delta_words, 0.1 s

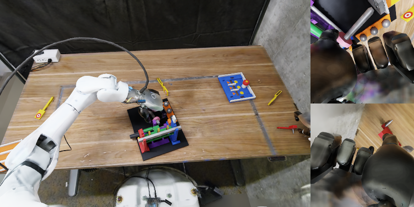R 650 796 414, 27 93 26, -6 29 -96, 32, tips -19 -145 239, -18 -187 241, 3 -143 142, 23 -147 143, 40 -148 124. L 1 785 436, 2 100 -7, 86 2 51, 32, tips -44 146 232, -44 188 232, -19 151 138, 1 153 133, 18 163 120. Camera 875, 0 83 55, 100 0 0

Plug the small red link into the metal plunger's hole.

R right 3 down 16 away 3 tipaway 2 cw 2 tipleft 1 close 1t500500500i500500500m500500500r500500500 L left 1 down 2 away 1 tipaway 0 close 32t500500500i500500500m500500500
